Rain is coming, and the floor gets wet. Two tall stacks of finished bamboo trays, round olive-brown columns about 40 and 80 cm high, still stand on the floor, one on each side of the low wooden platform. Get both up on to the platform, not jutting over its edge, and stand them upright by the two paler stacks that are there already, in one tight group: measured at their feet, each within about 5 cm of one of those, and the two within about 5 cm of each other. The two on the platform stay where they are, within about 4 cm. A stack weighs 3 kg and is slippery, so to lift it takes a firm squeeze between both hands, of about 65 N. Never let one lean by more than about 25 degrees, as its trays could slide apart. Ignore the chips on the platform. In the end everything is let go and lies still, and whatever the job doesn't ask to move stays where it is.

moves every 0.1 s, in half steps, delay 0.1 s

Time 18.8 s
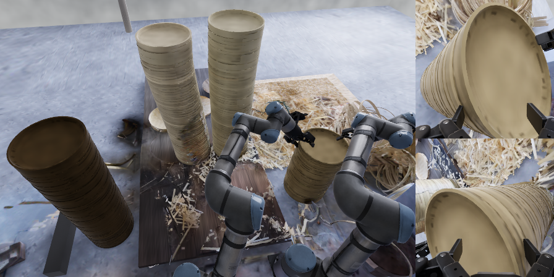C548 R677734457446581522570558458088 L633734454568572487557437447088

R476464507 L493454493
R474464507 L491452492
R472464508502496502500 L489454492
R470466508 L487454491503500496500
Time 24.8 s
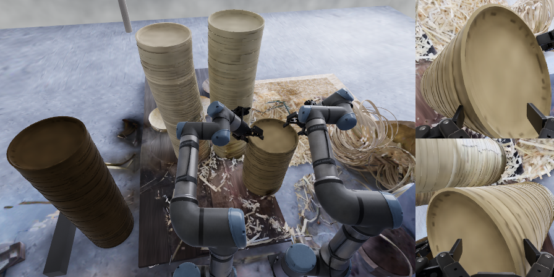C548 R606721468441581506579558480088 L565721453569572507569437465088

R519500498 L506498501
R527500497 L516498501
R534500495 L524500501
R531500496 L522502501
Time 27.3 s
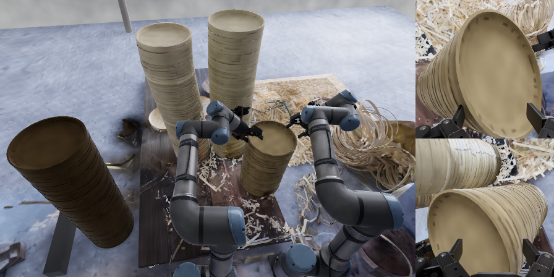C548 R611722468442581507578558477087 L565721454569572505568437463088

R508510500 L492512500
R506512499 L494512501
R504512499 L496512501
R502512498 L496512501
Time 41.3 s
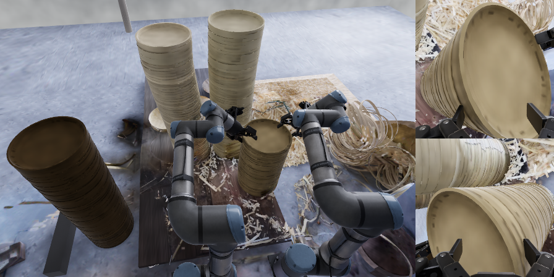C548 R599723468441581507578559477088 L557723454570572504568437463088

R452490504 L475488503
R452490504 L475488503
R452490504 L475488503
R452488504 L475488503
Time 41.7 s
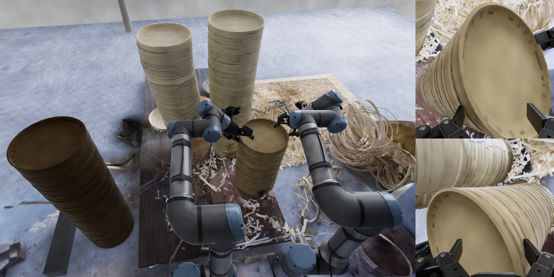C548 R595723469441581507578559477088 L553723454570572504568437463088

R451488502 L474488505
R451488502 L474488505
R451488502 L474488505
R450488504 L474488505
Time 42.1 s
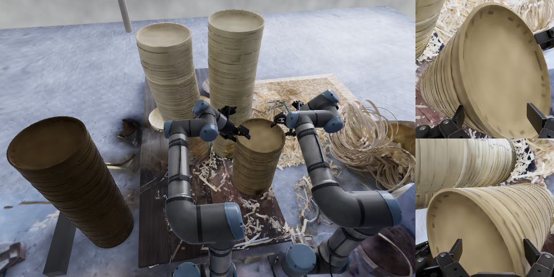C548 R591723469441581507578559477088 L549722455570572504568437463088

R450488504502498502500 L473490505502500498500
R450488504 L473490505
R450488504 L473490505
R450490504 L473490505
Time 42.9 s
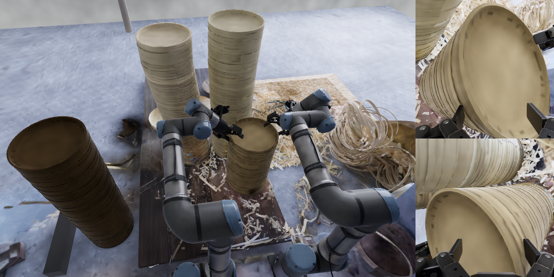C548 R582723471441581507578559477088 L540722456570572505568437463088

R451488502 L473494505
R448488504502498502500 L472496507502498498500
R448490504 L472496507
R448490504 L472496507
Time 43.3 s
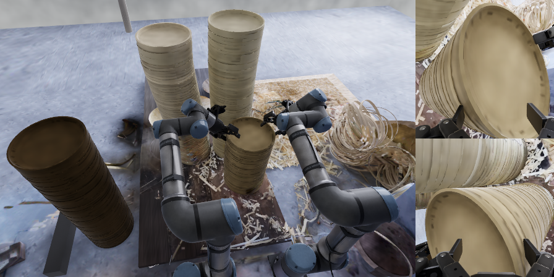C548 R578722471441581507578559477088 L536722456570572505568437463088

R450492504 L473498505
R450494504 L473498505
R450496504 L473498503
R450496504 L474498505
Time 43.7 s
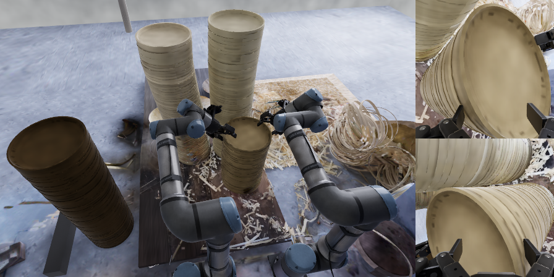C548 R574722471441580507578559478088 L532722457570572506568437463088

R452498504 L476498505
R454498505502498502500 L476498505
R456498503 L480500506
R458496504 L483500505
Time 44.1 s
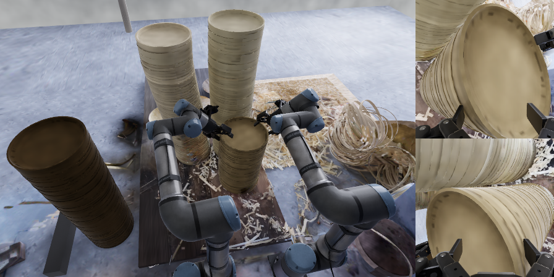C548 R569723472441580507578559478088 L528723457570572506568437463088

R461496502 L485500505
R463496503 L487500503
R467496501 L491498504
R469494502 L493498503
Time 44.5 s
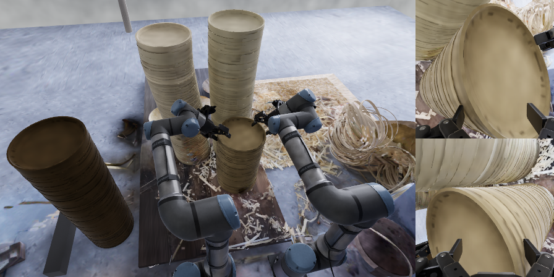C548 R567724472441580507578559478088 L525723458570572506568437463088

R471494500 L495498503
R475494501 L497496504
R477496501 L502500502
R480500500 L504502503
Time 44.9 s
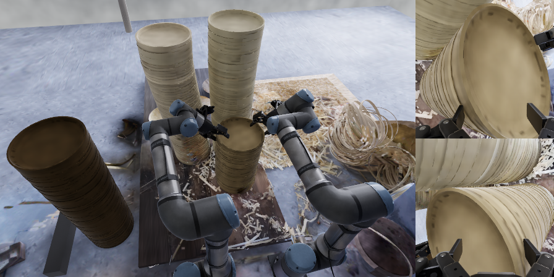C548 R565724472441580508578559478088 L523724458570572506568437463088

R482502500 L505506503
R484506501 L508510502
R486506499 L510510502
R486506499 L510510502
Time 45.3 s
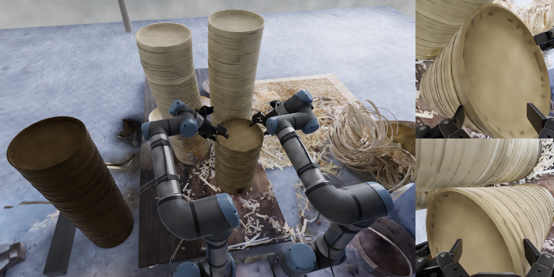C548 R564725473441581508578559478088 L523725458569572506568437463088

R488504500500498502500 L510506502
R488502500 L510504502500500500500
R488504500 L510504500
R488506500498498500500 L510504500
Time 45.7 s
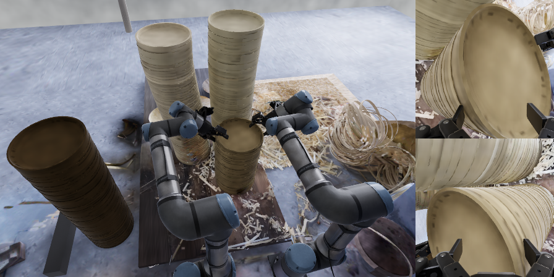C548 R564726473441580508578559478088 L523726458569572507568437463088

R490506498 L508506500
R492508500 L510504500498502500500
R496508501 L508504502
R500506502 L506502501
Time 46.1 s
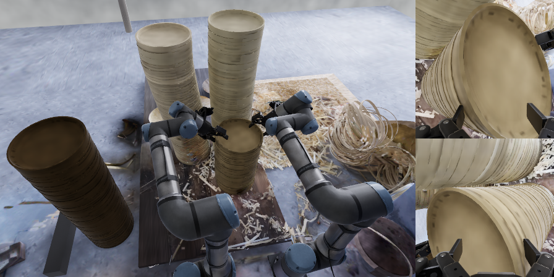C548 R564726472441581507578559478088 L522726458569572506569437463088

R505506503 L500502502
R511506504 L493502503
R524500505 L481498502
R500500500 L500500500
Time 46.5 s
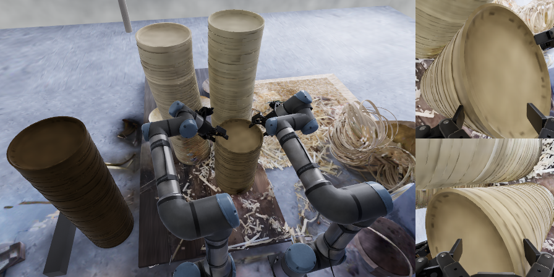C548 R564726472441581507578559479088 L522726458569572506568437463088

R500500500 L500500500
R494502499 L504502501
R496502499 L504502501
R498502500 L504502501
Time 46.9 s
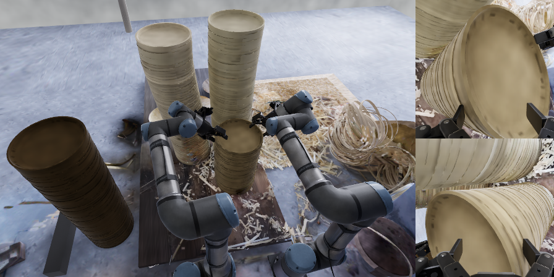C548 R564727472441581506578559479087 L522726457569572506568437463088

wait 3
R514498503 L492500500
R525496505 L484500501500498500500
R533494507498500498500 L475498501
R535484507 L471488502
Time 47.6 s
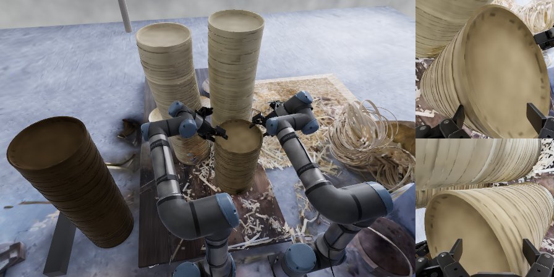C548 R565727472441581506578559479087 L522726457569572506568437463088

R531476506 L471478502
R530468504 L471466500
R528462504 L473462501
R526460503 L473460501
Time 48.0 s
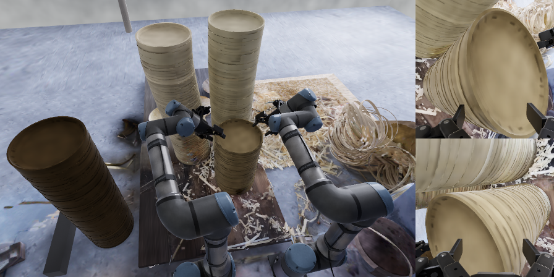C548 R569724473442581506579558478087 L518724457570572506568437464088

R524458503 L473458501
R524456503 L474458499
R524458503 L474458499
R518468504 L480468500
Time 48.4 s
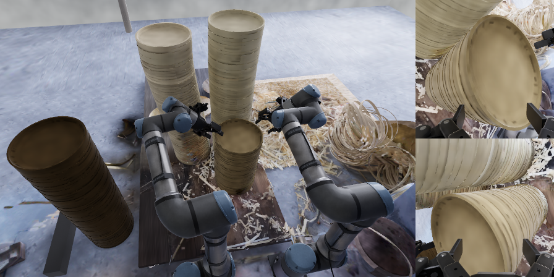C548 R572720473442581506579558478087 L516719457570572506568437464088

R512478502 L485478501
R507488504 L492488500
R504494503 L494494501
L496498501
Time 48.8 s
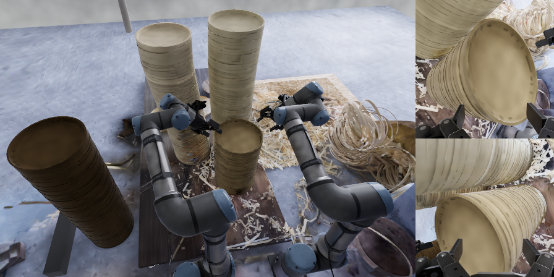C548 R574716473442581506579558478087 L514715457570572506568437464088

hold
hold
hold
hold
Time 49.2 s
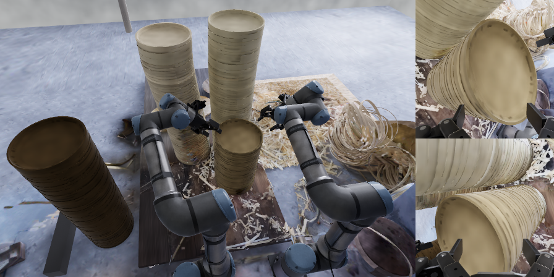C548 R574715473442581506579558478087 L513715457569572506569437464088

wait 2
L482474510508492502500
L426400532530476504500
L351282547562452507500
L361292539560456508500
L390330526548466506500
L353244502569454512500
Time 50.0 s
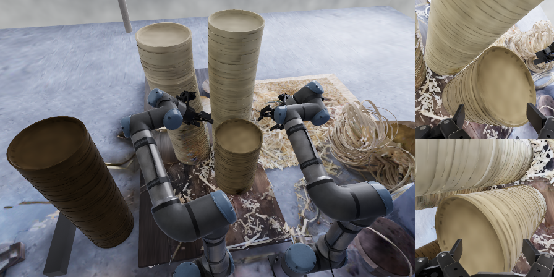C548 R574715474442581506579558478087 L501698462565570528575445464088

L385294495555464509500
L340168453586446520500
L377228452568456518500
L411288455552468515500
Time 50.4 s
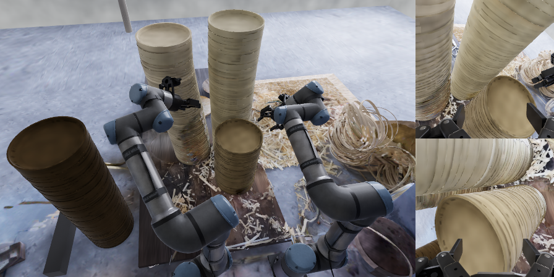C548 R574716473442581506579558478087 L484670463555562556584458465088

L414210403572460525500
L440272416557470522500
L455180354578460537500
L476248377561470531500
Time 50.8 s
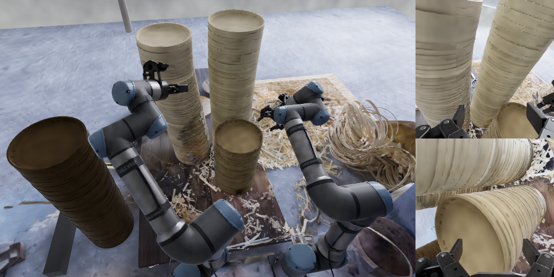C548 R574716473442581506579558478087 L472639454539547579592475470088

L492314402546478524500
L524288372552476533500
L554284358555476540500
L554320378546480536500
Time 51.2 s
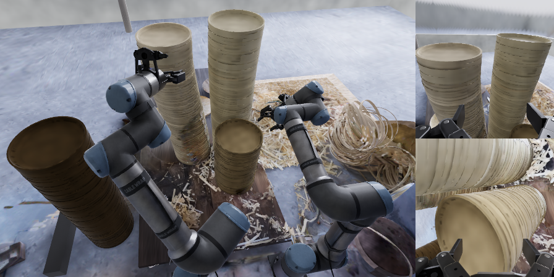C548 R574715473442581506579558478087 L470611440524531592597493477088

L561350394538484532500
L547408430524490521500
L533444458514494513500
L521470476509496508500
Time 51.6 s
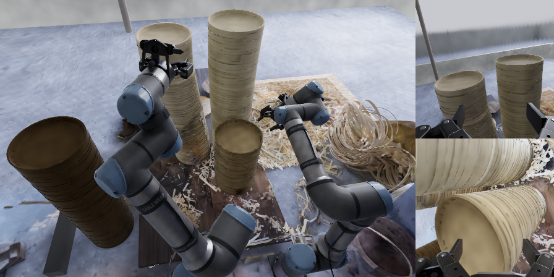C548 R574716473442581506579558478087 L476592427513517598598509485088

L513486488
L509492494
L507496497
hold
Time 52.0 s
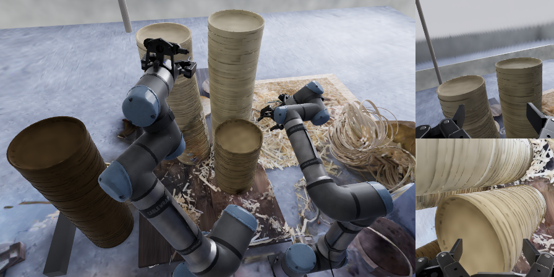C548 R574716473442581506579558478087 L477589425512515598598512486088

hold
hold
hold
hold
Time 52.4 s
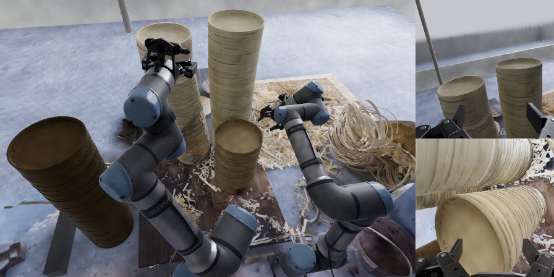C548 R574715473442581506579558478087 L478589425511514598598513487088

hold
L483498505500500498500
L441490520504500491500
L374482537508500483500
L294476549512500472500
L213480545516500464500
L255486531514500470500
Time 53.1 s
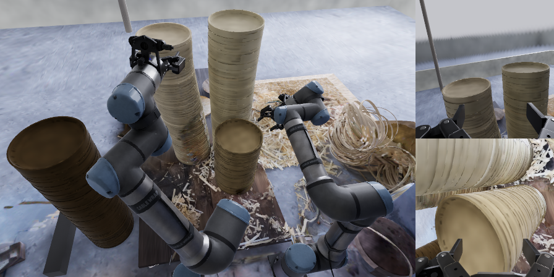C548 R574715473442581506579558478087 L465587429512511599599506487088

L201504504515502466500
L275510492511502476500
L217534456510504469500
L284534458507504477500
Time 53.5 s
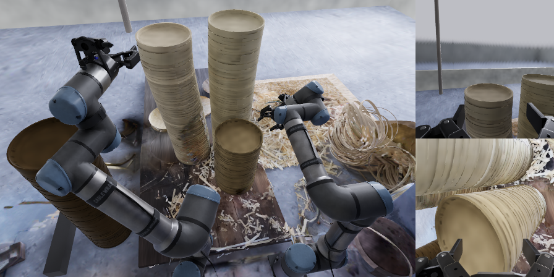C548 R574715473442581506579558478087 L432586432514503599599494487088

L224564412506506471500
L287554423505506476500
L237592370502508472500
L300578391501506478500
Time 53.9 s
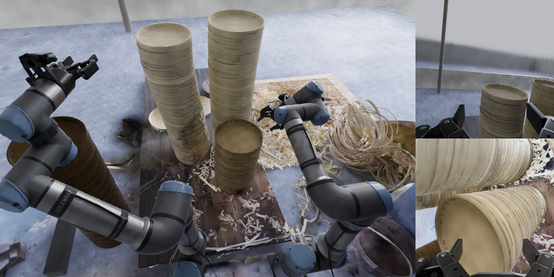C548 R574715473442581506579558478087 L403592424516499599597483484088

L262618335497508473500
L322596365498506479500
L298634313495508476500
L351606353495506483500
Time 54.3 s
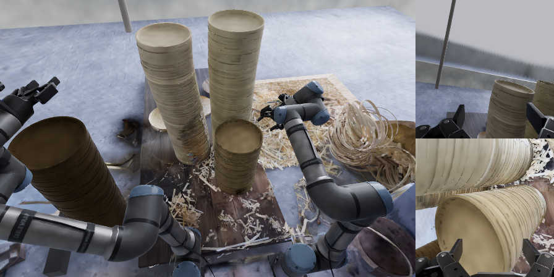C548 R574715473442581506579558478087 L376603408519497598594473481088

L339638312492506478500
L383608353493504484500
L382628329491504482500
L395630327490504482500
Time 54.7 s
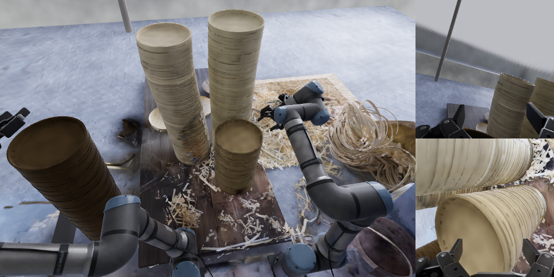C548 R574715473442581506579558478087 L358618389521498598591465480088

L413616347491504484500
L440586386494504489500
L464556427495502493500
L482530459
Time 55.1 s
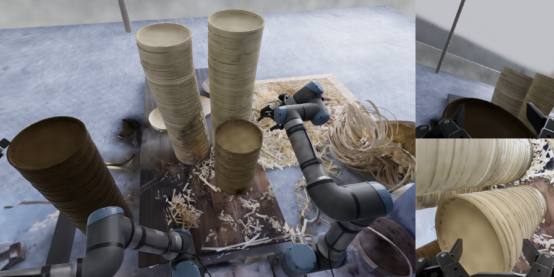C548 R574715473442581506579558478087 L347631371523500597589458479088

L490516480
L494508489
L497504493
L499502496
